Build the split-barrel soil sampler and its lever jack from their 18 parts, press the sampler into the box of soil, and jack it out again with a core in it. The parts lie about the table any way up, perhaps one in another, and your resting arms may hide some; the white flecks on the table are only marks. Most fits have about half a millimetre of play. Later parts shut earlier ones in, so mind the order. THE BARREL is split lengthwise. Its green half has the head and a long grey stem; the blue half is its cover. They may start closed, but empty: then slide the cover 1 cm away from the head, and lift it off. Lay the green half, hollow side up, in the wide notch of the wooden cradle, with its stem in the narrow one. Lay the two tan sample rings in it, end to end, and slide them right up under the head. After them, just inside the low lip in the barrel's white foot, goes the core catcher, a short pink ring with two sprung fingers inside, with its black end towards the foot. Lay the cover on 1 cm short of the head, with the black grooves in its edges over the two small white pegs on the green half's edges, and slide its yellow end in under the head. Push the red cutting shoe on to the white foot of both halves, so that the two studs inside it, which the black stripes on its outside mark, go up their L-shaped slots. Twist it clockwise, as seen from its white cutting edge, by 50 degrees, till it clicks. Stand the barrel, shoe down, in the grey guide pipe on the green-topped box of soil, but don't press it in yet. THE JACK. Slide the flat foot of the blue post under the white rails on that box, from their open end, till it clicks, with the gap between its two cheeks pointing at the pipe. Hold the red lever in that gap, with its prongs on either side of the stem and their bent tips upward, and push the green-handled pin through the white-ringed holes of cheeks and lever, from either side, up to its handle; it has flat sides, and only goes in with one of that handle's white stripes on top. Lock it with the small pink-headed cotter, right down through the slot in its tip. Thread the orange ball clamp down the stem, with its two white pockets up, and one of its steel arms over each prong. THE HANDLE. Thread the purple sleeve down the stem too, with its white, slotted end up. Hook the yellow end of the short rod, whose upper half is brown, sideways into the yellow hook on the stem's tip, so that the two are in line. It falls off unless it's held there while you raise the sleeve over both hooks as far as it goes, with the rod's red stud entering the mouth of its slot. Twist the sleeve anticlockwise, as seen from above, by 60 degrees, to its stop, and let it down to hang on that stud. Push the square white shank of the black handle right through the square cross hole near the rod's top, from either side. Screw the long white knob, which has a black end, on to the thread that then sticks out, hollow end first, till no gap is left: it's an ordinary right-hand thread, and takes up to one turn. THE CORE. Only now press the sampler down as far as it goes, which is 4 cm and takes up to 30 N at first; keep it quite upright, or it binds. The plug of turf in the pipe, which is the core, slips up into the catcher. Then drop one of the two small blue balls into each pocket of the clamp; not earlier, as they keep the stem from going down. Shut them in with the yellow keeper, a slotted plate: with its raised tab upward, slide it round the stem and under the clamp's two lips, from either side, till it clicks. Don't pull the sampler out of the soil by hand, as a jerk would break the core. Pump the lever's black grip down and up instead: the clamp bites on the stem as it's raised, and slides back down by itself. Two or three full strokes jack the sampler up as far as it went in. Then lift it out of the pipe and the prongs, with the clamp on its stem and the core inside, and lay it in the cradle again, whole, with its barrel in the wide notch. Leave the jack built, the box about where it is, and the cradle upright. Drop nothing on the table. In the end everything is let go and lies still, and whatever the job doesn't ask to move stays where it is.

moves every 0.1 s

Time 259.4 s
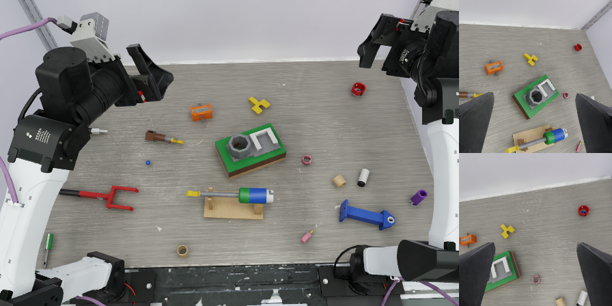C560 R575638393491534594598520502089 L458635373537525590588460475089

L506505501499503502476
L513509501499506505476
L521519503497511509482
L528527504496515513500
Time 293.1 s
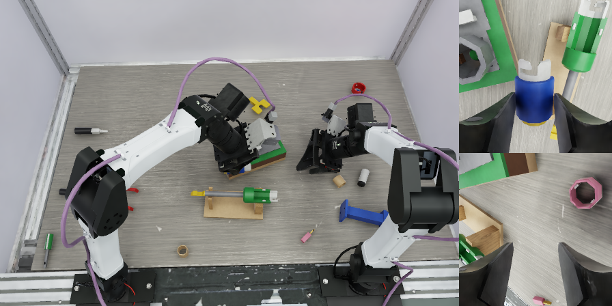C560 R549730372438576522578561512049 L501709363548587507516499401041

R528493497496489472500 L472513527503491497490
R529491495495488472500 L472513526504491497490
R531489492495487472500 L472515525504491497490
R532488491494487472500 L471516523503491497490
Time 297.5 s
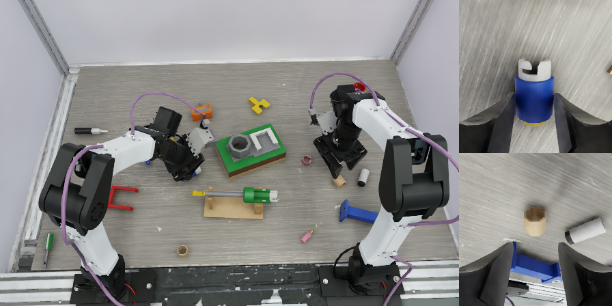C560 R574728369500600500587500550049 L467738374546586523545500411041

L500502500
L499502500
L499502500
L499502499
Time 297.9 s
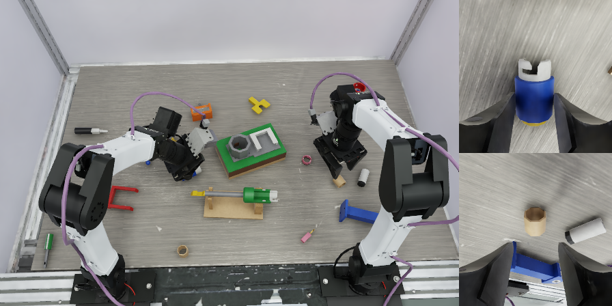C560 R574728369500600500587500550049 L467739374546585524545500411041

L499502499
hold
hold
hold
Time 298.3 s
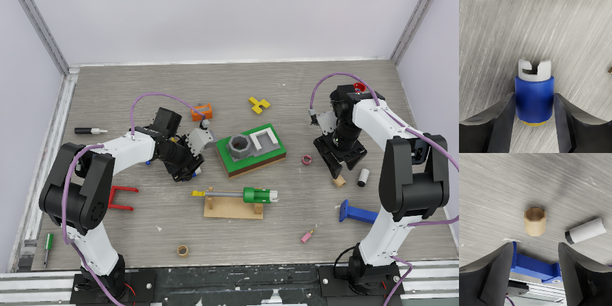C560 R574728369500600500587500550049 L467739374546586523545500411041

L500500500500500500514
L500500500500500500510
L500500500500500500508
hold
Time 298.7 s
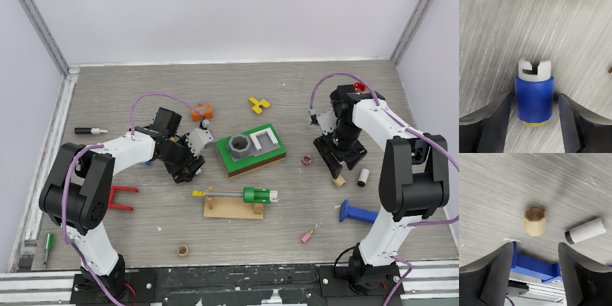C560 R574728369500600500587500550049 L467739374546585524545500411050

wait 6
R500505499499500500500
R500511498498500501500
R501517497
R501520497
R501517500
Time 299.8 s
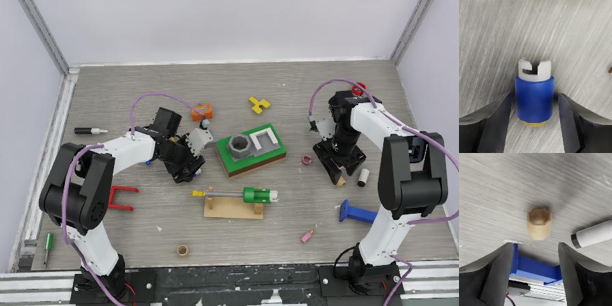C560 R574732366500600496587502550049 L467739374546585524545500411050

R501513504
R501511505
R501511505
R502512504
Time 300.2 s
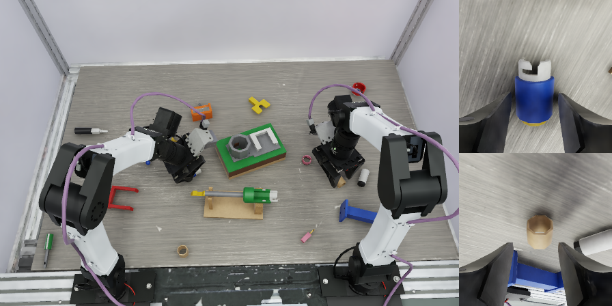C560 R574736366500600496587502550049 L467739374546585524545500411050

R502511504
R502511504
R502508504
R502505505
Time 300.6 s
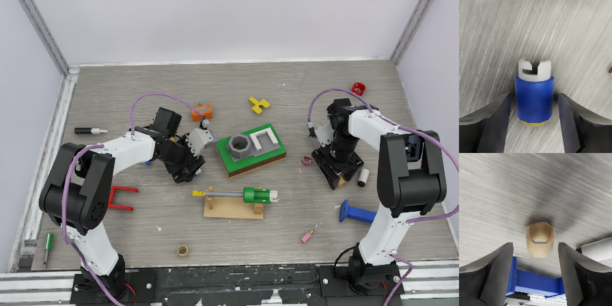C560 R574738365500600496587502550049 L467739374546585524545500411050

R502503505
R501502505
R501502504
R501502504
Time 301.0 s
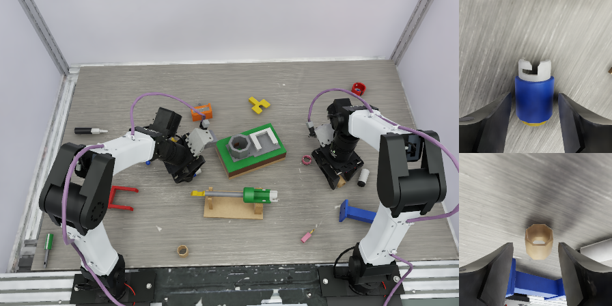C560 R574738366500600497587501550049 L467739374546585524545500411050

R501502503
R501501502
hold
hold
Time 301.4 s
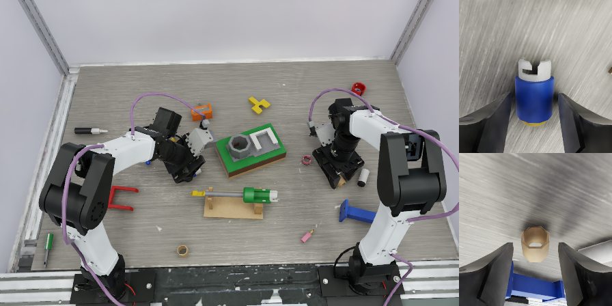C560 R575739367500600498587501550049 L467739374546585524545500411050

R499500500499500501467
R499500500499500500467
R499500500499500500475
R500499500499500500490
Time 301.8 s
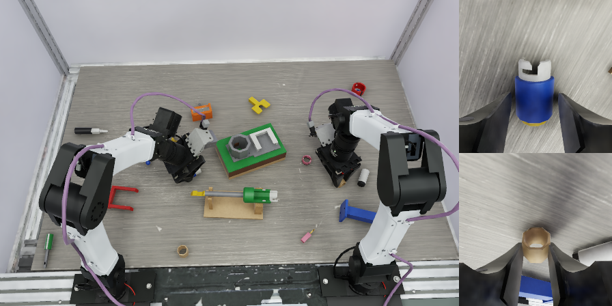C560 R574739367499600497587502550026 L467739374546585524545500411050

R500499501500500500490
R500499501500500500490
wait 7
L500493503
L501487506502500499500
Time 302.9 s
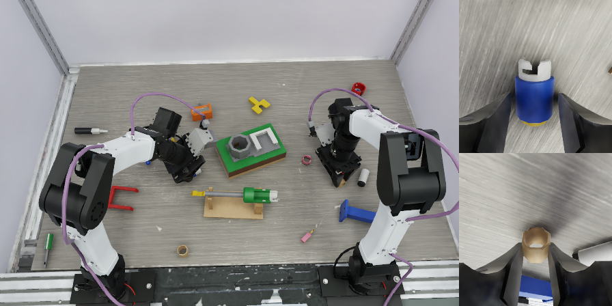C560 R574739367499600497587502550026 L467739374546586523545500411050

R500498505 L499481505
R499496508502500500490 L498475504
R499492507 L496468504
R498489503 L496462503503500499500
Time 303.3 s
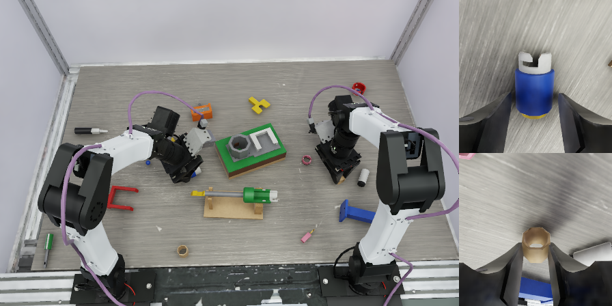C560 R574738369499600499587501550026 L465738373545586522546498411050

R498485499 L497453500503499499500
R498481498 L499448496502498499500
R496474497500498500490 L501448486497495500500
R494469496500497500490 L503450478493490501500
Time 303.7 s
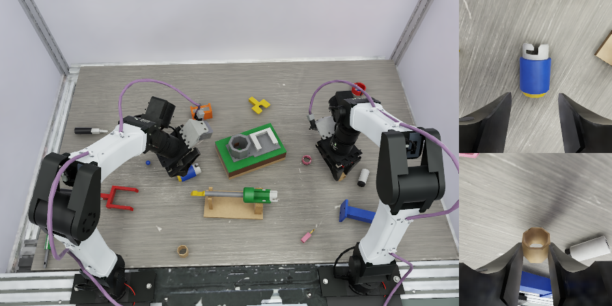C560 R574735370499600498587502550026 L464727373545586523548498412050

R486462496500493501490 L506460467488485503500
R480456496500490502490 L506469459485481504500
R470457494499485502490 L506479452483478506500
R464460491498481502490 L503484450482476507500
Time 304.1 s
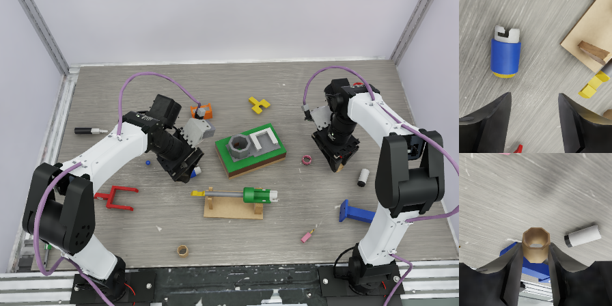C560 R569725372498600499582502557026 L467721362540590516559487420050

R461468486497478502490 L501485454484474508500
R459473483497477502490 L501485456485474508500
R458479481496476502490 L500486457486473509500
R458483481496476502490 L499487457487472509500
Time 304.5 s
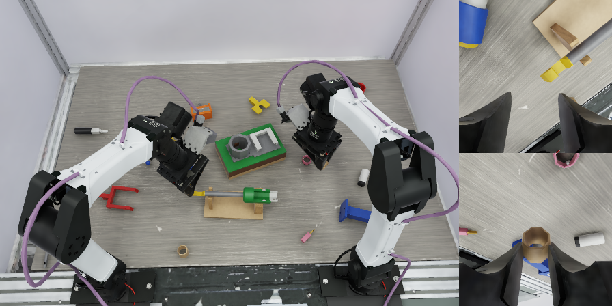C560 R558719370497600497569505572026 L469719352534594510573481435050

R458486481497475502490 L497487458489472510500
R458491480496475502490 L495488458490472511500
R459495478495475501490 L493490459491471512500
R459497477495475501490 L492492460491471513500
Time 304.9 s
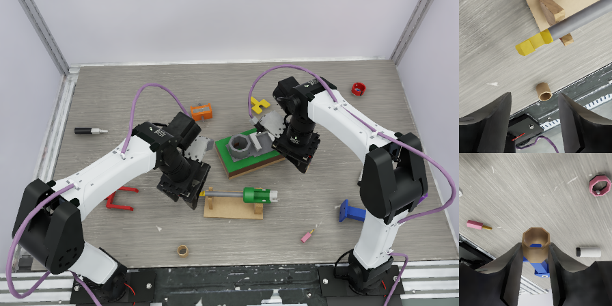C560 R543715365495600494547507588026 L471716340524597505588481457050

R460498475495476501490 L490494461492471513500
R461498473495476501490 L489494463494471514500
R463498472495476501490 L487497464496470514500
R464498471495476501490 L487498466497470514500
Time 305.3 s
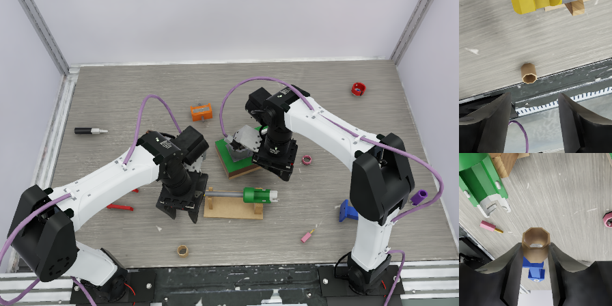C560 R530715358496599490524510596026 L470716329513599501597487480050

R470502469495477500490 L487508469498472513500
R476504468494479499490 L487515472499474512500
R486504475495485498490 L489514481500480510500
R493507481496490498490 L492514488502485507500
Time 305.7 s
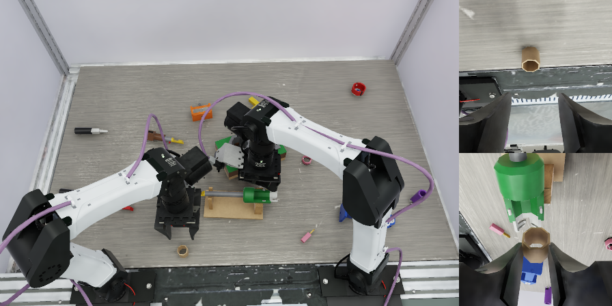C560 R523716352498599487507513599026 L468721320503600497600497499050

R498508487497494498490 L497512496504489504500
R499508488497496498490 L497514497504492503500
R499509488497496498490 L498511498505494502500
R499510489498497498490 L499509501505496502500
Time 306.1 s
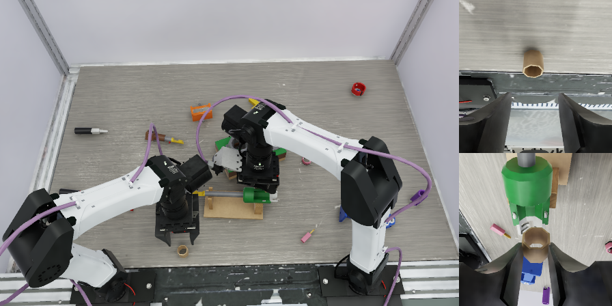C560 R522717350499599486503514599026 L467726318501600496600500508050

R500510490498497498490 L500507501505497501500
R501510491498498499490 L499507502505498501500
R501509491498498499490 L499507501505499502500
R501508491 L498507501505499502500
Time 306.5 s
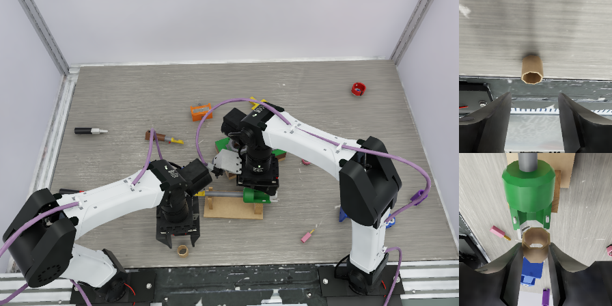C560 R522719350499599486503514599026 L467729318501600497600499509050

R500506492 L499507501505499502500
R500505492 L498505501504499502500
R500504492 L498502502504499502500
R501504491498498499490 L498500502504499502500
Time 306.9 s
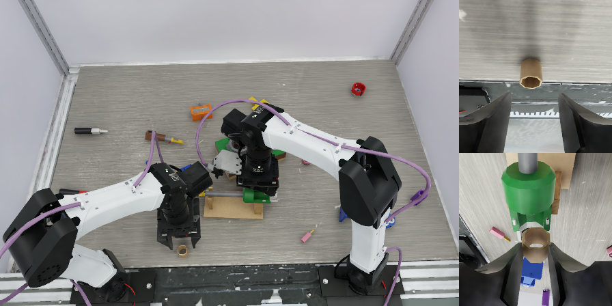C560 R522719350499599486503514599026 L468730318502600498600498509050

R501503492 L498500502504499503500
R500502494 L497499501503499503500
R500500498 L496499501503499503500
L496499501503499503500
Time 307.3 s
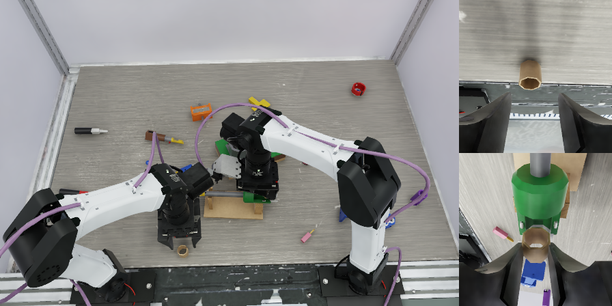C560 R522720348501599484501516599026 L468730318501600499600499509050

L497499501
L498499500
L498498500
L499498500
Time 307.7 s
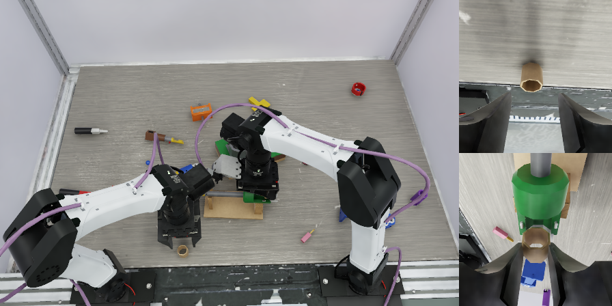C560 R522720348501599484501516599026 L468731318499600502599501510050

L499498500
hold
hold
hold
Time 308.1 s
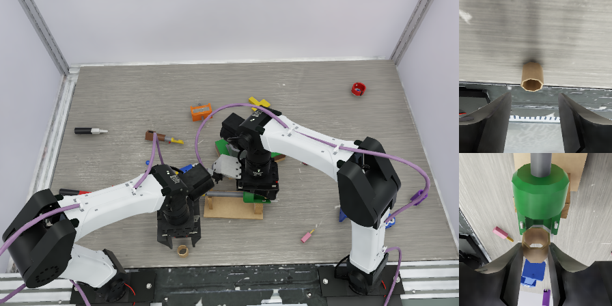C560 R522720348501599484501516599026 L467730318499600502599501510050

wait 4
R499501501
R499502501500500499490
R500503502
R501504503499501498490
R501504503
R501504502
R500504502
R500503502
R500503502
R500503502
R500503502
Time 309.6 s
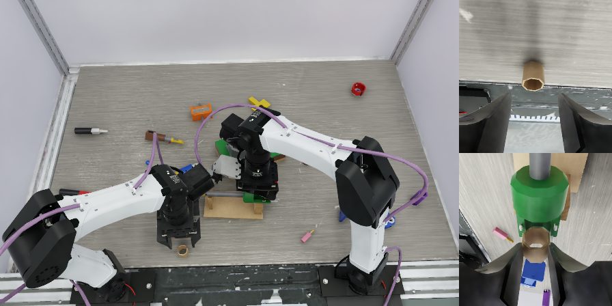C560 R522721348501599483501517599026 L467730318499600501599501510050

R500501502
R500499502
R500498501
R501498500
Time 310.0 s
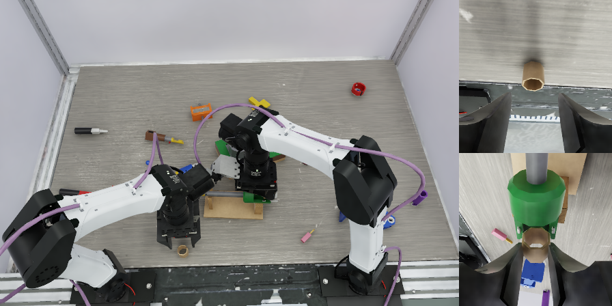C560 R522721348501599483501517599026 L467730318499600501599501510050

R502499500
hold
hold
hold
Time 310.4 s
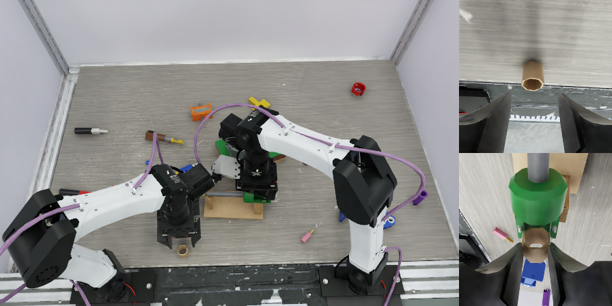C560 R522721348502598483501517599026 L467730318499600501600501510050

hold
R501501501
R500501501
R500503500
R500504500499500499490
R500505499
R499506498
R499506498498500499490
R499506498
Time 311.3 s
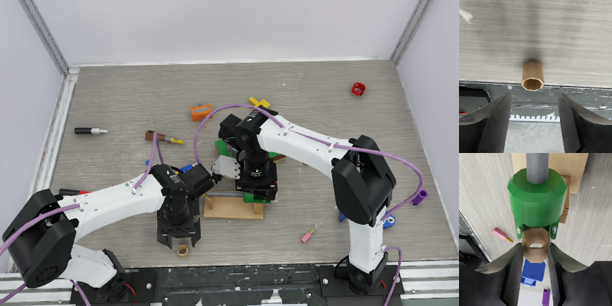C560 R522722348503598482502518598026 L467730318499600502600501510050

R499505498
R499504498
R499503498
R499503498
R499503499
R499503499
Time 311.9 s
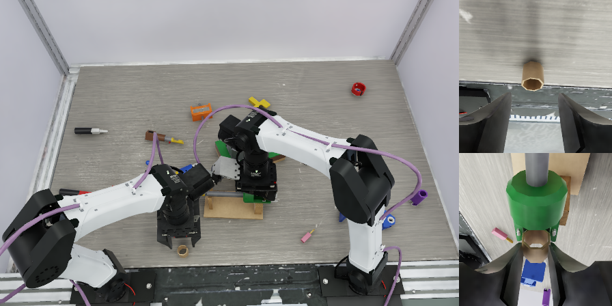C560 R522723348504598482502518598026 L467730318499600502600501510050

R499502499
R499501499
hold
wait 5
R499500499500500500522
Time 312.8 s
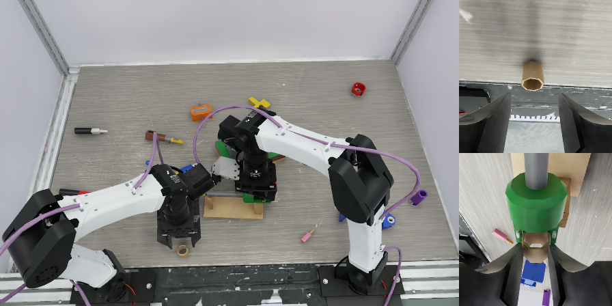C560 R522723348503598481502519598027 L467730318499600502600501510050

R500500499500500499522
R500500499500500499519
hold
hold
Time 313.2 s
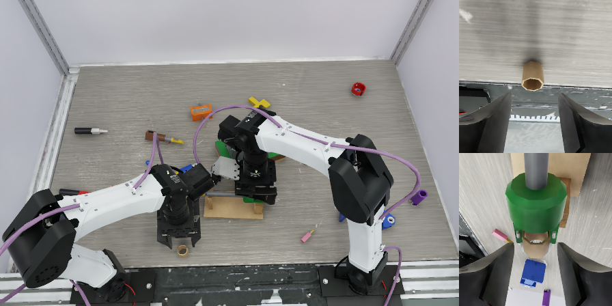C560 R522723348503598481502519598047 L467730318499600502600501510050

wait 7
L499502500503501500500
L498503501506502501500
L498505500508503501500
L496507499510503502500
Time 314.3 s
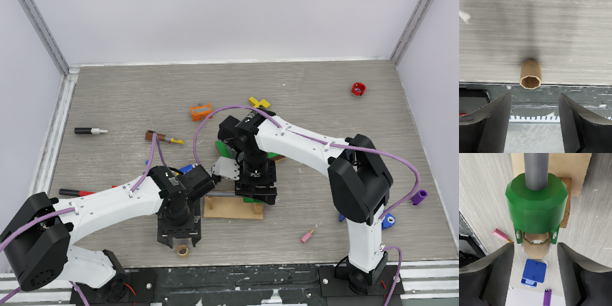C560 R522723348504598481502519598047 L468729318500600506600499507050

L494511499510503503500
L493512499511502503500
L495512501512501502500
L495512501512500502500
